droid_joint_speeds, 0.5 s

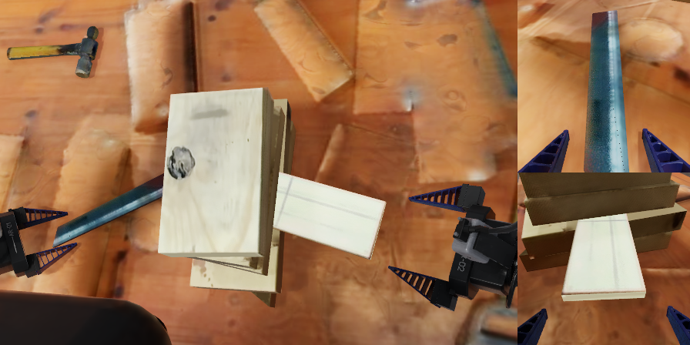R joints -42 -96 87 -98 -13 -56 -56, 276 -243 126, 26 90 -34, 96 -27 0, 102. L joints 1 67 -23 -59 -27 -70 36, 282 367 15, 42 -79 -45, -89 -46 0, 63. Camera 145 -209 891, 27 23 -94, 7 -97 -22

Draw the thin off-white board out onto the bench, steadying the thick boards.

[0.00, 0.00, 0.00, -0.01, 0.00, 0.01, 0.01, 0.00, 0.13, 0.23, 0.06, -0.32, 0.07, 0.09, -0.13, 0.47]
